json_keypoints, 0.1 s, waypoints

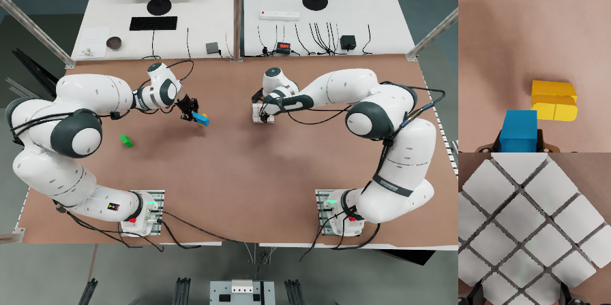R 512 -195 16, -13 -12 -98, 70 -71 -1, 72. L 470 238 114, -15 -31 -94, 90 -43 0, 33. Camera -46 36 1054, 31 2 -95, -1 -100 -2
{"right": {"points": [527.6, -180.5, 134.3, 480.0, -161.8, 16.4, 544.7, -227.5, 15.9]}, "left": {"points": [488.5, 275.0, 226.3, 494.0, 226.3, 113.7, 446.6, 249.0, 113.8]}}

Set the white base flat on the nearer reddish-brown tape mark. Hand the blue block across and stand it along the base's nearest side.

{"right": {"points": [526.6, -179.9, 133.9, 473.8, -155.6, 15.5, 550.0, -234.1, 16.0]}, "left": {"points": [488.3, 274.5, 226.7, 478.9, 232.8, 114.1, 460.8, 241.5, 114.2]}}
